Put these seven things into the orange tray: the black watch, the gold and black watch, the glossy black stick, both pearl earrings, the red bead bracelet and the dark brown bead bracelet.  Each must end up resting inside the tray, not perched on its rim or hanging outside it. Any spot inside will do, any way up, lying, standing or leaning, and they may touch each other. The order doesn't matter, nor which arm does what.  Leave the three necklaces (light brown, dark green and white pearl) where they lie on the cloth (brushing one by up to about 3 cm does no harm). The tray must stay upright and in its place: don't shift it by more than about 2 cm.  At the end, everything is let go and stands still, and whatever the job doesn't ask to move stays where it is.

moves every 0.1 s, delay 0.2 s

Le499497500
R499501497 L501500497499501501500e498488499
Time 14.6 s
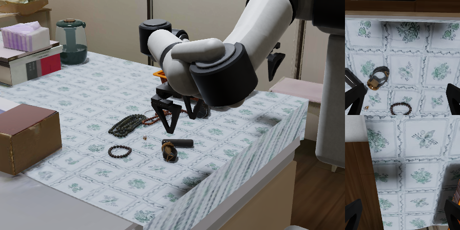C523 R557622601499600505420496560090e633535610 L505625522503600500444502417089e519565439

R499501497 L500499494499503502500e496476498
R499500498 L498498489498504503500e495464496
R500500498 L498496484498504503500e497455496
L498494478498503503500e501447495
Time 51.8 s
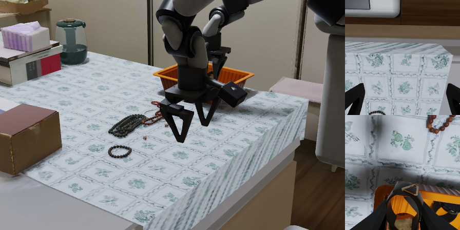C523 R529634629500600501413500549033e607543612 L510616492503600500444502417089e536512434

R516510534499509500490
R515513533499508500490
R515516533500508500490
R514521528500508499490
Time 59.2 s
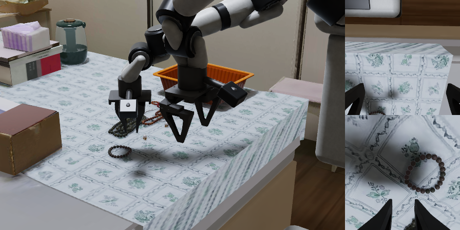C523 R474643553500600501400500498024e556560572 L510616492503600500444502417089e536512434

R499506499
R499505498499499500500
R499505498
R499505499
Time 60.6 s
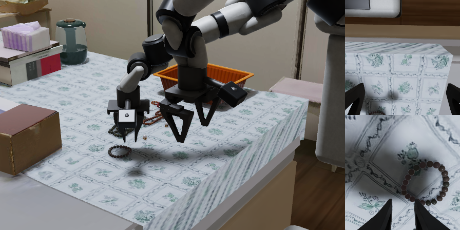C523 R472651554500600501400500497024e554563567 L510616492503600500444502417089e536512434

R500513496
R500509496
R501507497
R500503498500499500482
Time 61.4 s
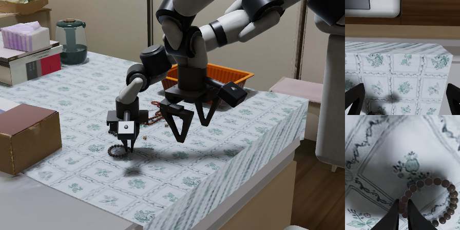C523 R472656553500600502400500496009e553565562 L510616492503600500444502417089e536512434

R502501504
R502501504
R501500503
R501500503
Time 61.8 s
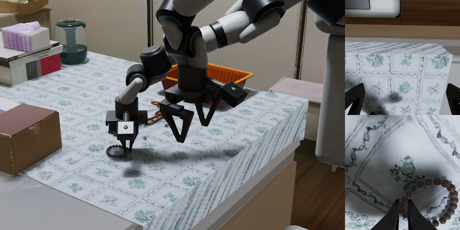C523 R471656552499600501400499495009e553565562 L510616492503600500444502417089e536512434

R501500503
R501500503
R501500503
R501500502
hold
R501495500
R500489500499502499500
R499474500
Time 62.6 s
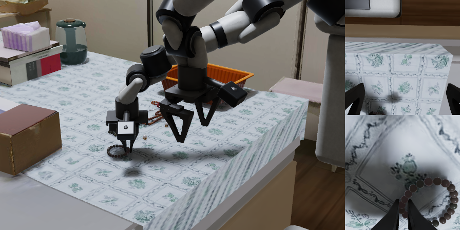C523 R472656553500600501400500496009e553565563 L510616492503600500444502417089e536512434

R497463500
R497464501
R499471504
R501486503
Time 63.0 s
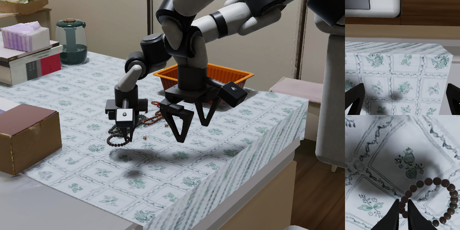C523 R471644552500600500400500498009e554562568 L510616492503600500444502417089e536512434

R501495502
hold
hold
R500499498
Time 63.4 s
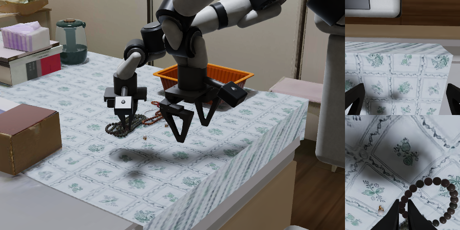C523 R471641554500600501400500498009e555559570 L510616492503600500444502417089e536512434

R500499497
R500499498
R500499498
hold
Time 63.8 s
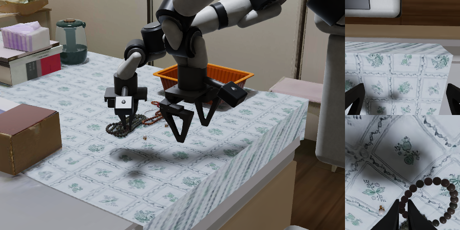C523 R472641553500600501400501498009e555559571 L510616492503600500444502417089e536512434

hold
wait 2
R502496504
R505492509
R510491523501504500500
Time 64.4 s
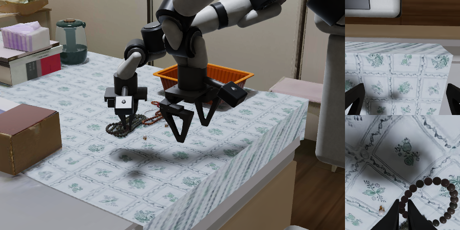C523 R472640553500600500400500497009e556559572 L510616492503600500444502417089e536512434

R515494534501508500500
R518497541501510500500
R519499541501510500500
R518499540501509500500
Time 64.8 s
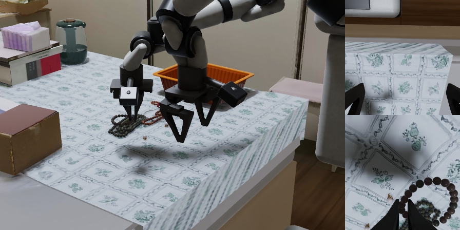C523 R477637562501600500400501505009e560558580 L510616492503600500444502417089e536512434

R517499538500509501500
R516500538501510501500
R517501539501511501500
R516500538501510501500
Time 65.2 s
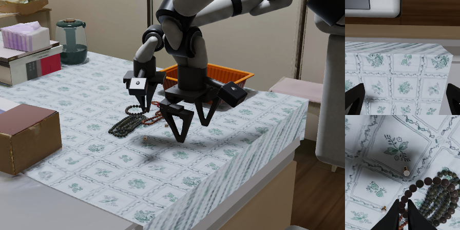C523 R484637575501600500402501517009e567556590 L510616492503600500444502417089e536512434

R516500537501510501500
R516500538501511501500
R516499537500511501500
R515498538500512501500
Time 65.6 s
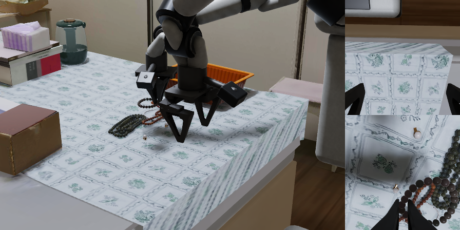C523 R491637588502600501405502530009e574555596 L510616492503600500444502417089e536512434

R516499538501512501500
R516500537501511502500
R516500536500511502500
R517500537500512501500
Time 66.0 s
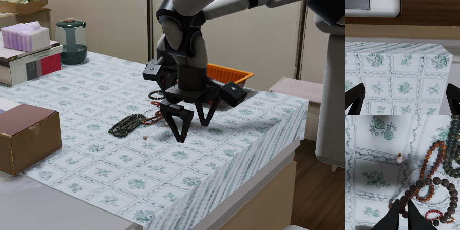C523 R498636602501600501410501544009e580554601 L510616492503600500444502417089e536512434

R519503536500512500500
R518503535500511501500
R517502535501512501500
R519502537501512500500
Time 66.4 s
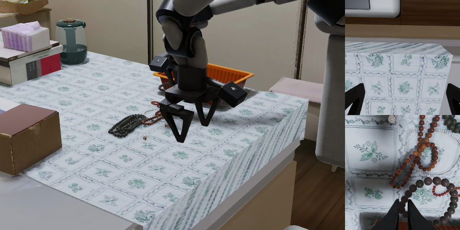C523 R504636615501600500418501557009e586553605 L510616492503600500444502417089e536512434

R518502536500511501500
R519502538500512501500
R520503539501512500500
R520504537501511500500
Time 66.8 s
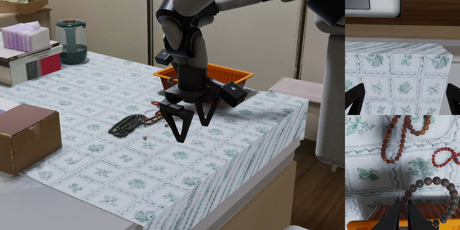C523 R510635627500600500427500568009e590553607 L510616492503600500444502417089e536512434

R519503536501511500500
R520503537501511500500
R520503537500511500500
R520503536500511501500
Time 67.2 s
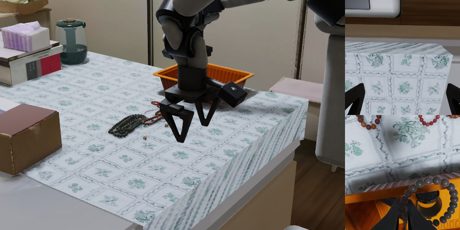C523 R517635641501600501438500578009e593553609 L510616492503600500444502417089e536512434

R520503535500510500500
R520505534500509500500
R519507535501509500500
R516519527500508500500
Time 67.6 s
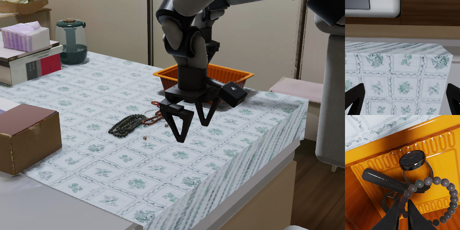C523 R524635655500600500450500587009e594553610 L510616492503600500444502417089e536512434

R512528519500507499500
R504525505
R499523498500501500500
R497520501
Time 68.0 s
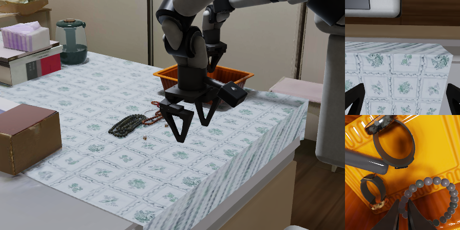C523 R531643663502600499460501592009e591557609 L510616492503600500444502417089e536512434

R499519503501501501500
R502520500
R501515500501501500500
R500512501
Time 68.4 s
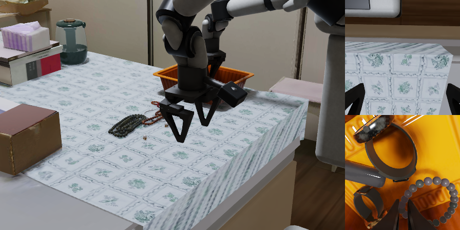C523 R530649663500600499461501592009e588560607 L510616492503600500444502417089e536512434

R499510501
R500510500
R500510500
R500509501
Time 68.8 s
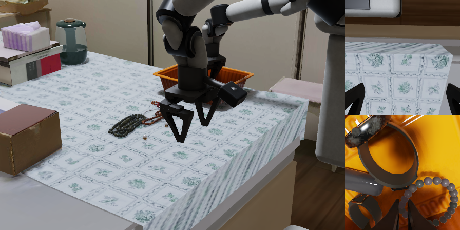C523 R530651663500600500462500593009e586562606 L510616492503600500444502417089e536512434

R500509501
R500509500
R501507499500499500513
R501504500501499500513
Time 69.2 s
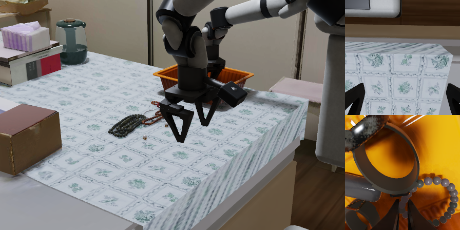C523 R530653664500600500462500593009e585563605 L510616492503600500444502417089e536512434

R501503501501499500510
R501503501
R501503501
R501502501
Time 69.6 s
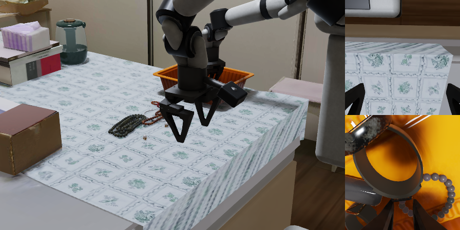C523 R530654663500600500462500592021e585564605 L510616492503600500444502417089e536512434

hold
hold
hold
hold
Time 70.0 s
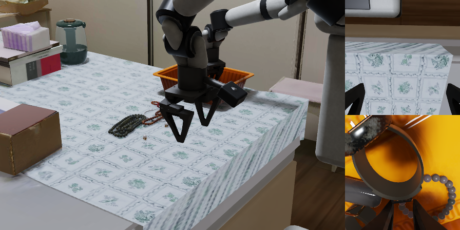C523 R530655663500600500461500592021e585563605 L510616492503600500444502417089e536512434

R500493500
R499486499
R496474497
R492462498
R486462492
R484468485501501501500
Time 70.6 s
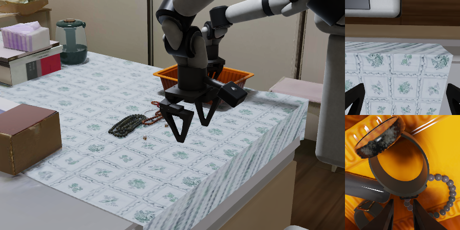C523 R528648661500600501460499592021e588560606 L510616492503600500444502417089e536512434

R480478478
R478483476501500502500
R476488475
R472491471500499502500
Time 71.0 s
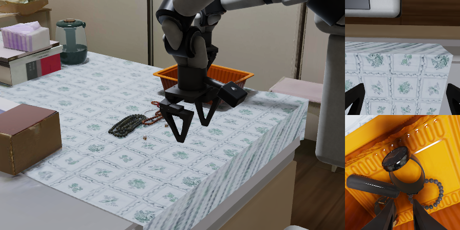C523 R521639655499600502462497592021e588556607 L510616492503600500444502417089e536512434

R472494471501499502500
R471496469
R471499468500499502500
R471500469501499502500
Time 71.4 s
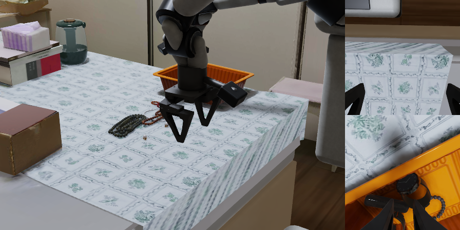C523 R511637644496600504461495592021e585556605 L510616492503600500444502417089e536512434

R473503471
R474505473501499501500
R484505481
R489507487501501501500
